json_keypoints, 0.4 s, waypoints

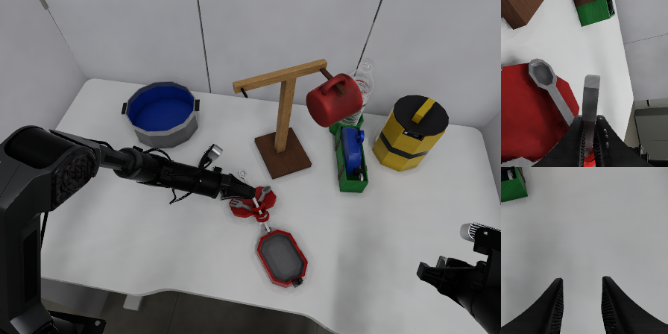R 208 -339 204, 61 -10 -79, -15 -99 0, 25. L 350 16 73, 9 -94 -33, -24 -34 91, 6. Camera 20 -46 716, 52 9 -85, 17 -98 0
{"right": {"points": [134.4, -327.6, 298.2, 211.2, -316.7, 203.9, 204.2, -361.6, 204.0]}, "left": {"points": [339.6, 128.3, 113.0, 346.8, 11.1, 84.9, 353.0, 20.1, 61.2]}}

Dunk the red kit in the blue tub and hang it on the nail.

{"right": {"points": [134.5, -327.7, 298.4, 211.3, -316.3, 203.9, 204.2, -362.0, 204.0]}, "left": {"points": [341.4, 126.2, 114.7, 349.1, 10.4, 82.6, 354.0, 17.4, 64.5]}}
